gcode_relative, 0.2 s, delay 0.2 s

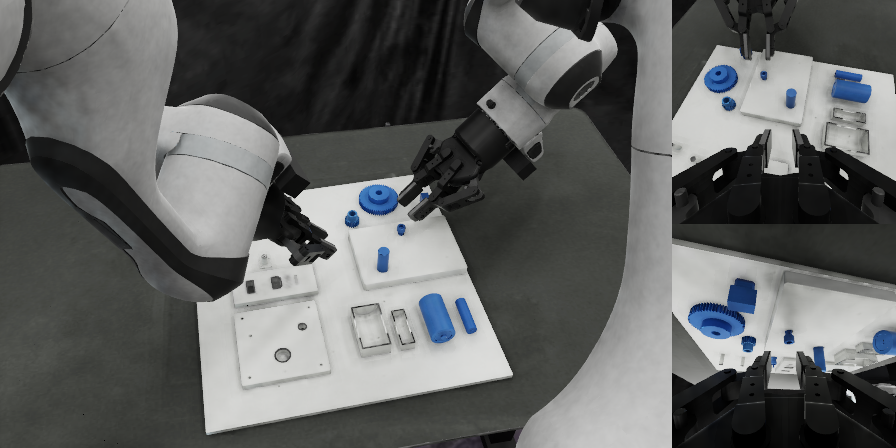R 513 -231 71, -17 75 -64, -97 -22 0, 26. L 436 -75 104, 14 -63 -77, -97 -23 1, 22. Camera -107 9 720, 67 -13 -73, -19 -98 0

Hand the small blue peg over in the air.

T1 G91 G1 X0.0 Y0.0 Z0.0 A0.0 B0.0 C0.0 S25.6
